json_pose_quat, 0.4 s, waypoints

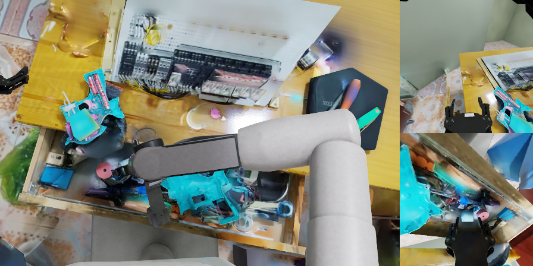R 275 68 52, 10 25 -96, -32 93 21, 54. L 469 317 239, 79 -24 -57, -30 -95 -1, 70. Camera 153 0 966, 23 -12 -97, -3 -99 12
{"right": {"position": [0.275, 0.068, 0.052], "rotation": [0.068, -0.154, 0.979, 0.118], "gripper": 0.054}, "left": {"position": [0.469, 0.317, 0.239], "rotation": [0.065, 0.876, -0.136, 0.458], "gripper": 0.070}}

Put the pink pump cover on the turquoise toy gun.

{"right": {"position": [0.256, 0.006, 0.171], "rotation": [0.070, -0.152, 0.979, 0.119], "gripper": 0.055}}
